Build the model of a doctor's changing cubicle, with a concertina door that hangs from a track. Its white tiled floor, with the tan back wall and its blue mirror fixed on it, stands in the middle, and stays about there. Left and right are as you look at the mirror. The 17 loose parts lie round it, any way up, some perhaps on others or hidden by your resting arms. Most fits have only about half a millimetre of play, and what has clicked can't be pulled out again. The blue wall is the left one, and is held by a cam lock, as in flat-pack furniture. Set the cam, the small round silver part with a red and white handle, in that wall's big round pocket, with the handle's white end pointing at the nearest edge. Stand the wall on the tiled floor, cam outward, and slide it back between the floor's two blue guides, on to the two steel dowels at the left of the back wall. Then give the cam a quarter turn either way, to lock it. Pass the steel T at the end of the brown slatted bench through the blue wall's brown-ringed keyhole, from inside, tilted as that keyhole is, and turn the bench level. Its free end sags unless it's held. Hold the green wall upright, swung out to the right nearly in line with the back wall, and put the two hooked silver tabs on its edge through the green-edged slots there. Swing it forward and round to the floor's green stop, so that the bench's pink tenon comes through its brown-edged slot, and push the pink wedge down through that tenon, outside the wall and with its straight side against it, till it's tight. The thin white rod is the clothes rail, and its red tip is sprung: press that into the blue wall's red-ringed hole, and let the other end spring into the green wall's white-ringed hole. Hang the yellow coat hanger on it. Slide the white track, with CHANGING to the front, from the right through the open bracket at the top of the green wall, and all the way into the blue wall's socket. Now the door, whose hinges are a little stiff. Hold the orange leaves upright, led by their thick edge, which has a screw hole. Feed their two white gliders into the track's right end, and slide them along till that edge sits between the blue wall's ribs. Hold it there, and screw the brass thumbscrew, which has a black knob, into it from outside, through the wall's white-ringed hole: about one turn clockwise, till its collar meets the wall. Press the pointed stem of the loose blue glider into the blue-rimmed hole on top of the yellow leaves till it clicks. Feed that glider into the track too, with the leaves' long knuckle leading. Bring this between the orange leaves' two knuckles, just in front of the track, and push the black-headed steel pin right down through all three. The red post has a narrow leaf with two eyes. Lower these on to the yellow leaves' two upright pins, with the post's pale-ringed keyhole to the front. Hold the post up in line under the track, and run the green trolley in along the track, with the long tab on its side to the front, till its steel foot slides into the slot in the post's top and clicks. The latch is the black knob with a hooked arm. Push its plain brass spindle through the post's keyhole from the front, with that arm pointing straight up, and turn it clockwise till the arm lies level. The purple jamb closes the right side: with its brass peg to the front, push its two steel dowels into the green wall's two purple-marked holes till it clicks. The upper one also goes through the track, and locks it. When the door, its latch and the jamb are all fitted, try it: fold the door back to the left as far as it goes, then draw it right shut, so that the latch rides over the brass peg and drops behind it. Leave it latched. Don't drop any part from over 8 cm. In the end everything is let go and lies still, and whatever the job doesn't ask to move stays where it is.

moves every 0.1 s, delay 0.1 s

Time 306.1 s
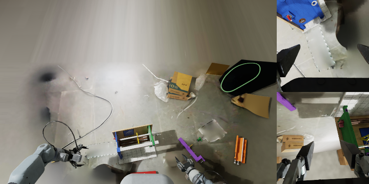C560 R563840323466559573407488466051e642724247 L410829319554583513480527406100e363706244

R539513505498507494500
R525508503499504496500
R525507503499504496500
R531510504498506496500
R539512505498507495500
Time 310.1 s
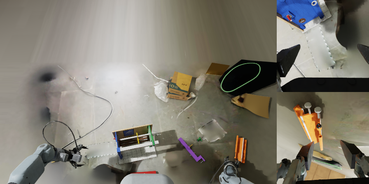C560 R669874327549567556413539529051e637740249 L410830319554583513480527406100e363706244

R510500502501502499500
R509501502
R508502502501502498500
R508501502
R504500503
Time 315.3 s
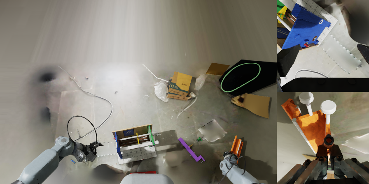C560 R664873337543577547416516551005e637739252 L435819325543589512437540433100e363711247

R474489505501506509496 L527487506506510503500
R470488501501510512496 L529486507508513505500
R474488505501507509496 L528487506507510503500
R473489504500507509496 L527487506507510503500
R469488502500510511496 L529487507508513505500
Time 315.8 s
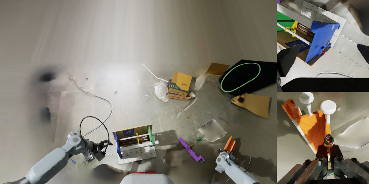C560 R652869337536583542422502563005e639735250 L447814327539591515424541450100e364717251

R474488505502507509496 L528487505507510503500
R473488505501506509496 L527487505507510503500
R471487502500509512496 L529486506509512505500
R475488504501507509496 L528487505507510502500
R475487505501507509496 L527487504507510503500
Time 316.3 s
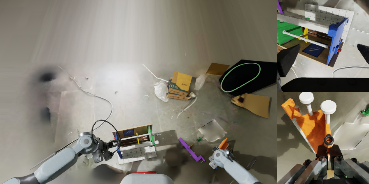C560 R637864339526588539433488573005e639733250 L461808329537591519413541471100e366726258

R470486503500510512496 L528486507509513505500
R476487505501507509496 L528486504507511502500
R476487505501507508496 L525488504507510503500
R470487503500509511496 L528487505509512505500
R475488504501506509496 L527488502507510503500
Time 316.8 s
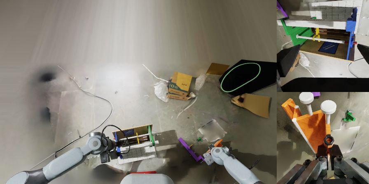C560 R623860339515593535450477583005e640731249 L472803332533591526407536494100e370734267

R477487505501507509496 L526488503507510503500
R471486503500510512496 L529487505509513505500
R476489504500506509496 L526488502507510503500
R476490503500507509496 L525488502508510503500
R471489502500510512496 L529486504510512505500
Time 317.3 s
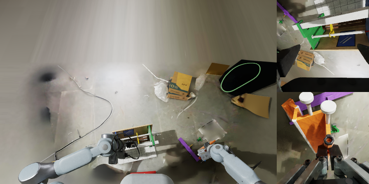C560 R611855340504594534467469589005e640730249 L484798335532589533405529515100e377741279

R477490503500506509496 L525489501507510503500e511499524
R477491503500506509496 L523489501508509503500e510493524
R470490503499510512496 L526486503511511505500
R477492503500507508496 L523489498508509503500
R476492503500507509496 L521488497509509502500
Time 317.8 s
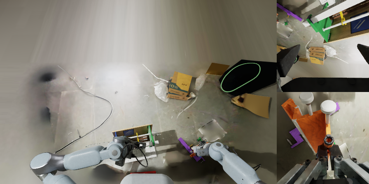C560 R598851342491594534486466593005e640730249 L497792335533585540408519535100e385742291

R469493502499510513496 L524485497513511504500e513490525
R477494503500506509496 L520488494508508502500e509484523
R476495502499506509496 L507495496502503501500
R469495502498510513496
R462496503498511515496
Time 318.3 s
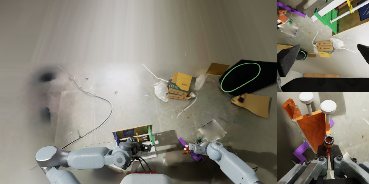C560 R584848342478591534509467594005e639733248 L503788334535582546412512546100e388739297

R463498502498512515496 Le498487506
R463500502498512515496 Le498484507
R463501502498512514496e495513502
R462502502497512514496e494515503
R463504501497511514496
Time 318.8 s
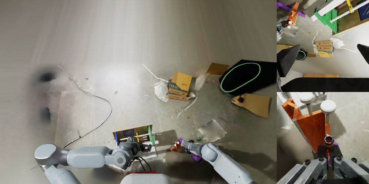C560 R565848344462584538537477590005e637741248 L503788334535582546412511546100e388735299

R477502501499506509496 Le499489504
R479504501499507508496 Le499487504
R472503505498511511496
R475503501498507509496
R481502501499506507496
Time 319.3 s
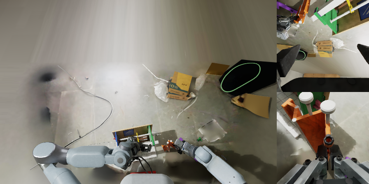C560 R550850345453578541553488584005e633749248 L503788334535582546412512546100e387732300

R482501504499507508496
R478501502499506508496 Le499489504
R487501502500505505496 Le499487504
R489500502500504504496
R489500502499503504496
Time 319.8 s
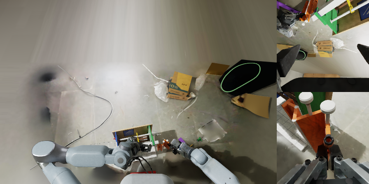C560 R543851346450573545563495578005e630754247 L503788334535581546412512546100e387729301

R490500502500503504496
R493500503500503503496
R492500501499503503496 Le500490503
R492499502500503503496 Le500489504
R492499502500502503496
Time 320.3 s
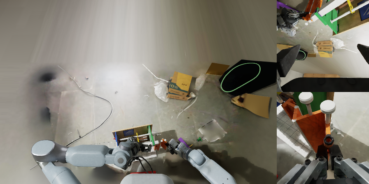C560 R539852347448571547567499574005e628757246 L503788334535581546412512545100e387728301

R494499501
R498498502
R499498502
R499498502
R499498502
R499498501
R499498501
R500498501
R500498501
R500498501
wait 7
R499500498500501500496
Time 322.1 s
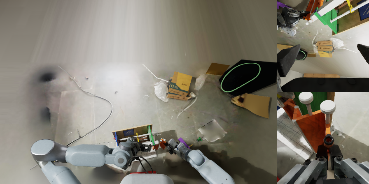C560 R538852347447570548568500574005e627758245 L503788334535582546412512546100e387727302

R498500495499502499496
R497500492
R496499492499501499496
R498500495
R499501498
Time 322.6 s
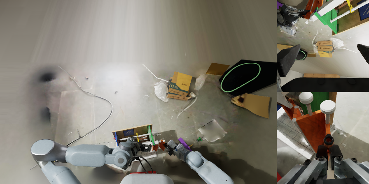C560 R536851345449571548569501572005e627758244 L503788334535582546412512546100e387727302

hold
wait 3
R497501498
R494502497
R491501496
R490501496
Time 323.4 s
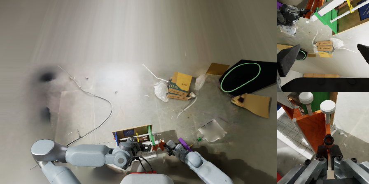C560 R535852344450571549570500572005e627759244 L503788334535582546412512546100e387727302

R491500496
R492500497
R492500497
R492500497
R494500498
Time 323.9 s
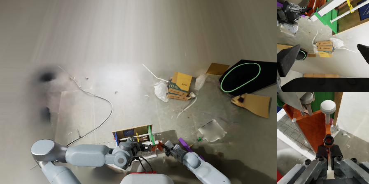C560 R532852344450572548570500572005e626761244 L503788334535582546412512546100e387727302

R496500498
R498500499
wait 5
R495500498
R490500498
R492500498
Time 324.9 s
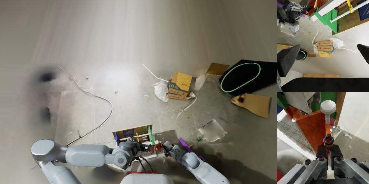C560 R530852343449571548569500572005e625762244 L503788334535582546412512546100e387727302

R494500498
R494499499
R492500498
R492500498
R493500499
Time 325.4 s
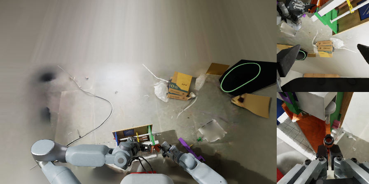C560 R526852342449571548569501572005e623764245 L503788334535582546412512546100e387727302

R493500499e500500505
R496500499e501498506
hold
hold
hold
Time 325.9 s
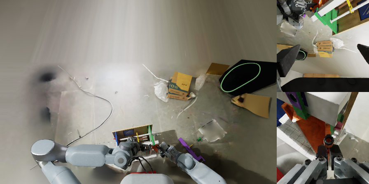C560 R524852342449571548569500572005e622765246 L503788334535582546412512546100e385726300

hold
R492500498 L489511501497501500500
R483500496 L478521502493501500500
R478500495 L470527505492500501500
R478500495 L471525502494499500500
R477500495 L469524498495499500500
R479500495 L473521495495499500500
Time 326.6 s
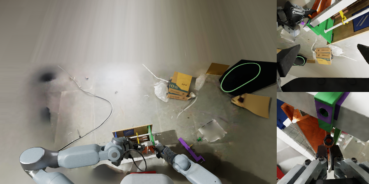C560 R515852340449571548569500572005e619769247 L491798334536585537413517546100e377724288

R478500495e492507510 L473521492496499500500
R475501495e491508512 L472522489
R480501495 L478517490
R481500496 L482517486497500500500
R479501496 L481520483
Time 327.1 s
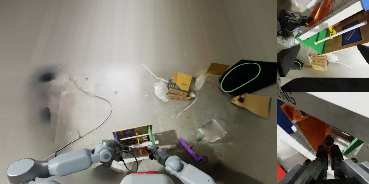C560 R505852338449571548569500572005e614773250 L480806331537586534413520545100e370722275

R480501495 L481519484497499501500
R480501496e491506512 L485520482498499501500
R476501496e488507515 L485523481499499501500
R481501496 L488519483
R481501496 L491519485499499501500
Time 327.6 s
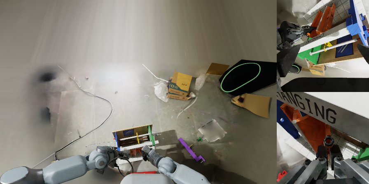C560 R493852335449571548569501572005e609777254 L471817323535588532412519542100e367721267

R478502496 L489524485502499502500
R482501496e490505512 L491521484
R483501496e491503515 L494524485500499501500
R477502496 L494529490503498502500
R481502496 L494525487
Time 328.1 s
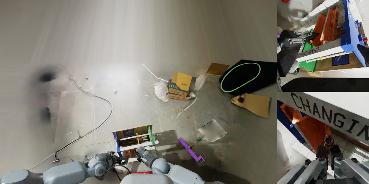C560 R483852334449571548569501572005e604780258 L467827319532587538410515541100e366723265

R494502499 L496526490501499502500
R502502502e503495512 L497530496505498502500
R502501502e504494515 L496534490503498502500
R502501501 L496528491502499502500
R502502501 L496523494502499502500
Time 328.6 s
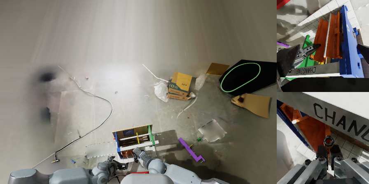C560 R481852333449571548569501572005e602780262 L466839316529585544409511540100e369729268

R502502501 L497520495
R502501501e503494512 L497516496501500502500
R502501501e503493515 L497513498
R502502501 L498511497501500501500
R501502501 L498510498
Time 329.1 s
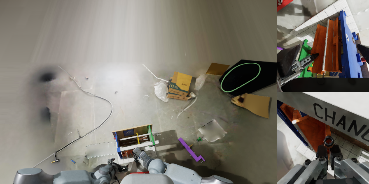C560 R481852333449571548569501572005e603778266 L466846315528584546409508540100e370733269

L498510498501499501500
R501501501e502495511 L498509499
R502502501e502494513 L498509498
R502502501 L498505499
R502501501 L499503499
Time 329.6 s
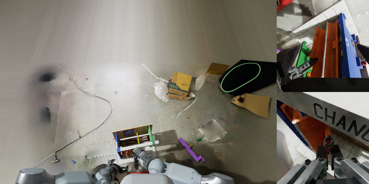C560 R481852333449571548569501572005e604777268 L465849314527584547408507539100e371735270

R502501501
R501502501
R501502501
R502501501
R502502501
R501502501
R501501501
R501501501
R502502501
R501501501
R501501501
R498501500
R495501499500501499496
R493501498
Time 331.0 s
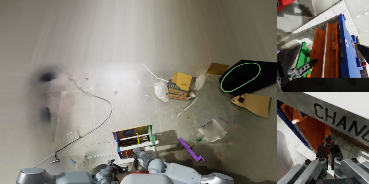C560 R480852333450571548569500572005e603777269 L465850314527584547408507539100e371736270

R493500498499501499496e494500510
R496500498e496497513
R495500499
R494500499
R494500499500501499496
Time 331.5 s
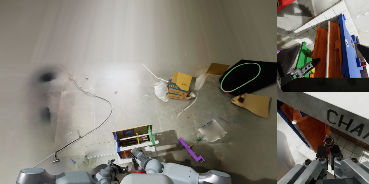C560 R477852332451572548570500571005e601777272 L465850314527584547408507539100e371736270

R496500499e497498508
R498500499e499497508
hold
hold
hold
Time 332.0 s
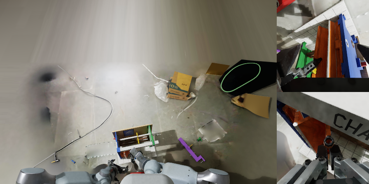C560 R477852332452573549571500571005e600777274 L465850314527584547408507539100e371736270

R500500500500500500521
R500500500500500500521
R500500500500500500517
R500500500500500500505
hold
hold
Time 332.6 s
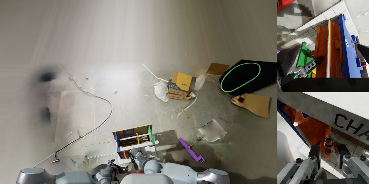C560 R477852332452573549571500571024e601777274 L465850314527584547408507539100e370734269

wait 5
R504493496 L485498497500497500500
R509486492 L471497493500494501500
R511484489 L464498489499493501500
R511483488e516486505 L467497489499494500500
R511482488e516484508 L466496490499494500500
R510481489 L467496490499494500500
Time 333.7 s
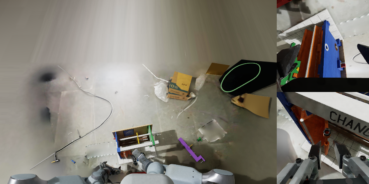C560 R482845327452573549571499570024e606773273 L448849311520585549404506529100e366726261

R513496483497501499500 L467495489499494500500
R519510477493503497500 L466495488499495500500
R521517474491504495500e507495498 L468494489499495500500
R521516476491505495500e505495502 L469493489499495499500
R521514476491505494500 L470491489499495498500
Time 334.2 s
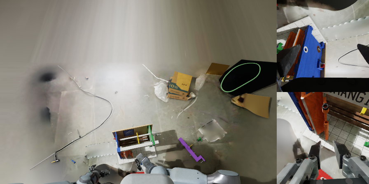C560 R491848317459581543575503566024e611770272 L432846306516585550402507520100e363714250

R523516475491505494500 L468491488499495498500
R513510483494502496500 L480494492
R515510484494503495526e501494509 L479494492500498499500
R519513480492505494526e501494511 L474490489500497498500
R521515475491504493518 L464489486499496499500
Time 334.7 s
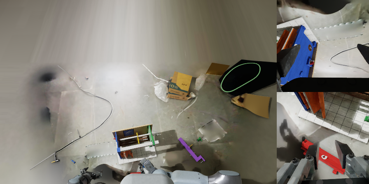C560 R500855306470589533580505559046e612769272 L419842302516585550402510514100e363704241

R522515475490504493500 L480493492
R522515474490504493500 L493498498
R522515477491505493500e499496509
R522515476490505492500e497496513
R523515479491503491500
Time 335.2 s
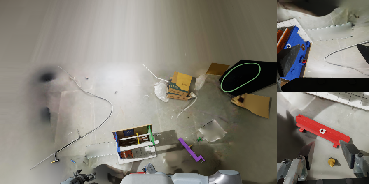C560 R511863292484597518586505551049e612768273 L413840300515585550401511512100e364698236

R519513480492503493500
R512509487495502495500
R510507489496502496500e496496513
R509507489495502496500e495495517
R511507491496501495500
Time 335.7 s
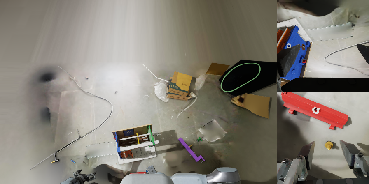C560 R518868284493600507588503547049e611768277 L413840300515585550401511512100e364698236

R509506493497501496500
R506505493497501498500
R506504494498501498500e497495511
R506504494498501498500e496494514
R505503496498500498500
